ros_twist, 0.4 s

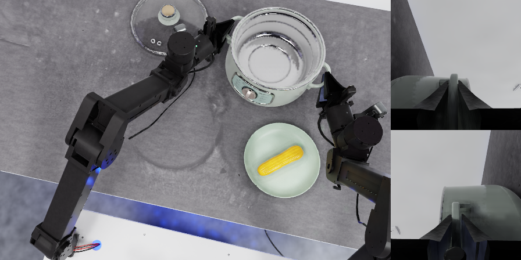R 528 -254 117, 94 34 -5, -5 -1 -100, 9. L 628 8 117, 82 -58 -4, 4 -2 100, 9. Camera 141 3 806, 26 5 -96, 20 -98 0

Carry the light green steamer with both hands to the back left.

right_twist: {linear: {x: -0.002, y: -0.001, z: 0.123}, angular: {x: 0.01, y: 0.03, z: -0.02}}
right_gripper: {position: 0.000}
left_twist: {linear: {x: -0.002, y: -0.001, z: 0.105}, angular: {x: 0.02, y: 0.07, z: 0.00}}
left_gripper: {position: 0.000}
